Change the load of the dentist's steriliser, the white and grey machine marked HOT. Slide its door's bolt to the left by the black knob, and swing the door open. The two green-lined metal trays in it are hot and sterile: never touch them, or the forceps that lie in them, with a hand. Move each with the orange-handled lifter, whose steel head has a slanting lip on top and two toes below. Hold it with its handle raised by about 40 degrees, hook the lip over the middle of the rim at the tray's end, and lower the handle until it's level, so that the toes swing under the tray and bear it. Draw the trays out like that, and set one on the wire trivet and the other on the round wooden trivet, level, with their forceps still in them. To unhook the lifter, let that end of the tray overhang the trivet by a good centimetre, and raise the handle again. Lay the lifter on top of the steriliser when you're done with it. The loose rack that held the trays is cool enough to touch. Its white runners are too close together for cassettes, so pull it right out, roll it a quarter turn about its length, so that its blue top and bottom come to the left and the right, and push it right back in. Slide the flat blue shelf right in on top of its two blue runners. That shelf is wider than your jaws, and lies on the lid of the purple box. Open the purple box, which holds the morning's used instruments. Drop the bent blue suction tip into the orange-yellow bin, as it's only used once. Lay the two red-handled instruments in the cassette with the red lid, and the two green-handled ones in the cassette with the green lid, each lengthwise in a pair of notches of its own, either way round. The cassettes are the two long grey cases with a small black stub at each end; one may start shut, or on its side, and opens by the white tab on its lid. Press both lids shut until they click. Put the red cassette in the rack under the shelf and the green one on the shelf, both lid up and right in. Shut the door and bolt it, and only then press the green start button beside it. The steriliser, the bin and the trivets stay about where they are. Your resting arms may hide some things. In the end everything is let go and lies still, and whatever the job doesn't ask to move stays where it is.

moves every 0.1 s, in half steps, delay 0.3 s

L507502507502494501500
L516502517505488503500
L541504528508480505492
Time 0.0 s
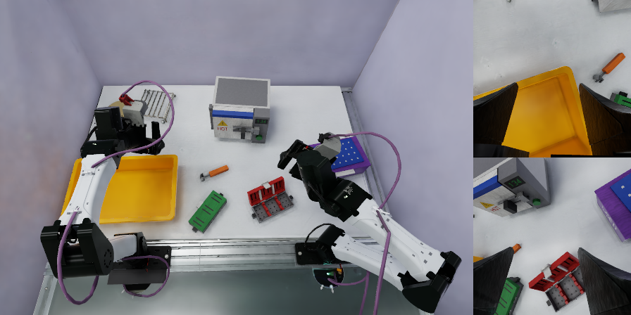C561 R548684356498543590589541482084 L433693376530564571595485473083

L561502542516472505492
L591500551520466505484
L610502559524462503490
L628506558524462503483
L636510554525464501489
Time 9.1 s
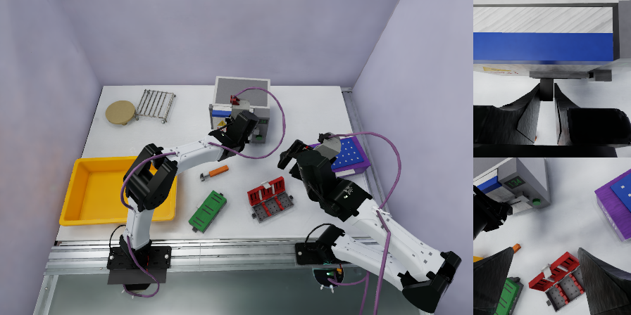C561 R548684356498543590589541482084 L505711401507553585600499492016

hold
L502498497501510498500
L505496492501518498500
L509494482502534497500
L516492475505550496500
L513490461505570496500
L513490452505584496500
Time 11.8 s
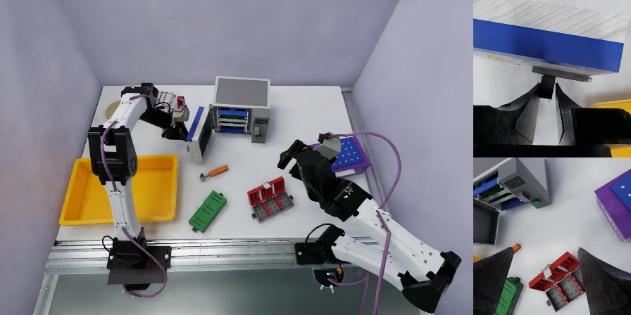C561 R548684356498543590589541482084 L459711393582557493491501400019

L492498532500496488500
L495498527500494488500
L499498525502494489506
L500498523500492488500
L500498523502492489500
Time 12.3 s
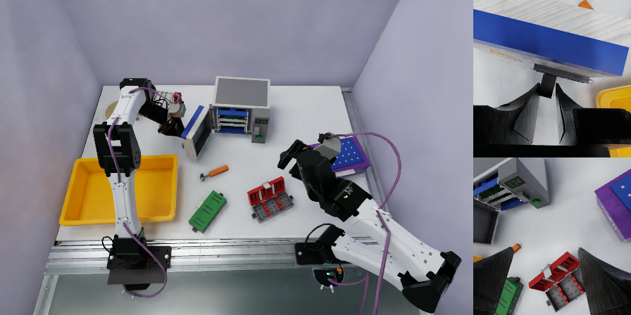C561 R548684356498543590589541482084 L456711396581557488485499401020

L500498523502492489500
L501498522500494488500
L503498518502494489500
L508498514502496489500
L510498511501498491500
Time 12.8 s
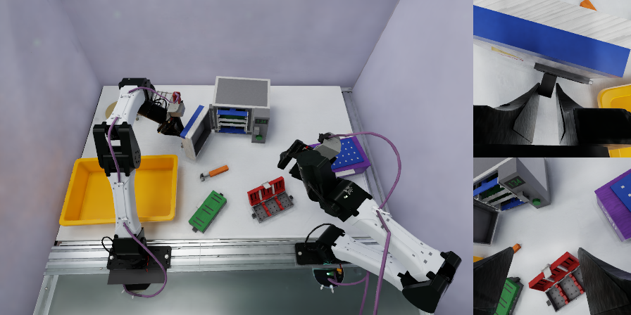C561 R548684356498543590589541482084 L455711397582556489487499401021

L511500509501498491500
L512498507503498492500
L512498507501500494500
L513498506503500495506
L512498503
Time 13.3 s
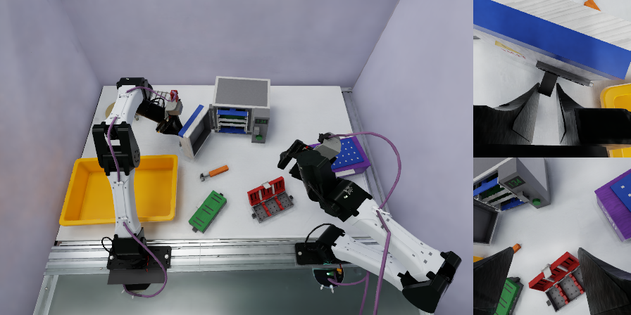C561 R548684356498543590589541482084 L454711398583555490489499401021

L512500503
L512500503
L511500502
L510500499
L508500498
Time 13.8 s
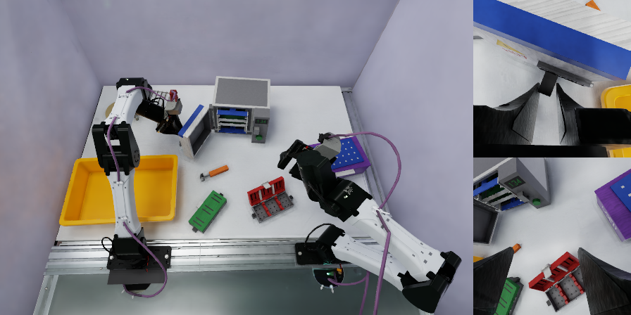C561 R548684356498543590589541482084 L454711399584554491490499401021

L507500497
L506500494
L506500494
L506500494
L505500496
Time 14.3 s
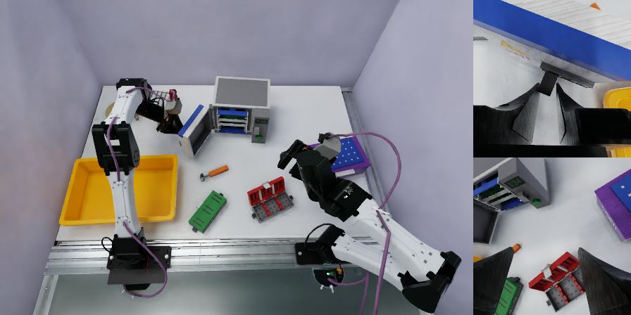C561 R548684356498543590589541482084 L454711399585553492491500400021

L503500495
L502500497
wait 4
R490506501495492492500 L499500497501502503521
R480512502493482484500 L498500499501502503521
R461522502487466468495 L499500497499502502516
R445524501482450456495 L496500495
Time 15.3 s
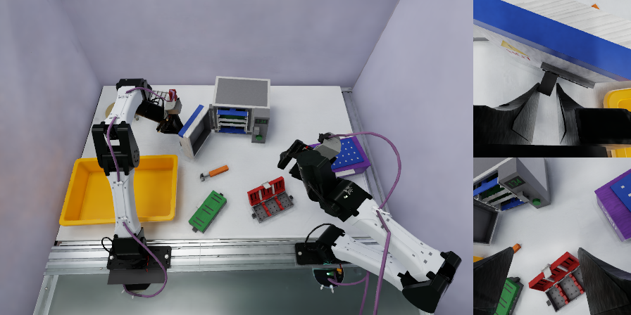C561 R548684356498543590589541482084 L454711399585552492491500400025

R425526503480432445490 L494498494
R413532500476418436494 L496498495
R406540500476406433490 L486494508499490502500
R404542499474400432494 L477490521502480501500
R404542499475394438489 L462482535503464499500
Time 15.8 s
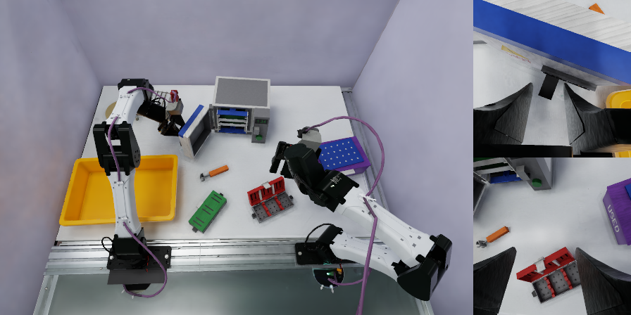C561 R540690357489555583598520500075 L455712399585553492489502401041

R401538497476390443493 L445470543503450499500
R400542494478386449489 L443456528506454499500
R399546492477382453493 L449450513506462499500
R400546490478378460488 L468462506504476498500
R400546490476376466493 L483480504501486498500
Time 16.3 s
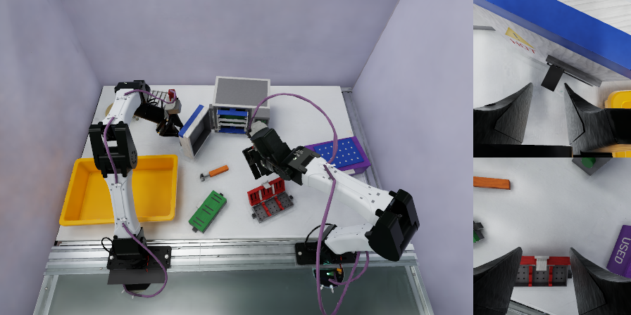C561 R520702360473579555579486559060 L450712402584554504505499400041

R400546487474374477491 L491492506499490497500
R399546484473374483500 L491496504499492497500
R399544480470376491500 L492496502499494497500
R404544476471378498500 L492494502501494498500
R416538476472396504500 L492492502501494498500
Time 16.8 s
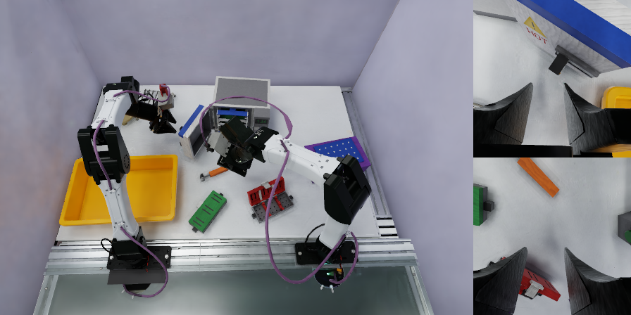C561 R502712363466591524527485595046 L447707402584554511512501401041

R429532475474412508500 L493490503
R445520482481438507500 L496488502
R453512492489458507500 L501488503
R473502486490476505500 L502494501
R488496481491484504500
